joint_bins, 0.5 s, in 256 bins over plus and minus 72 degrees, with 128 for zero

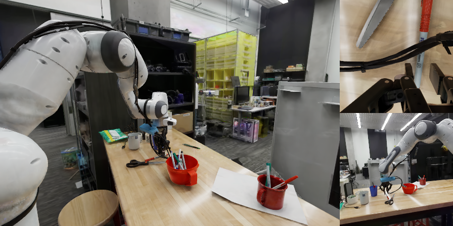R joints 4 36 6 -99 -7 136 35, 656 111 25, -2 -1 -100, 36 93 -2, 28. Camera -44 -406 432, 82 54 -20, 54 -84 -1

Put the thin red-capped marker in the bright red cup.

128 129 128 126 128 132 129 82
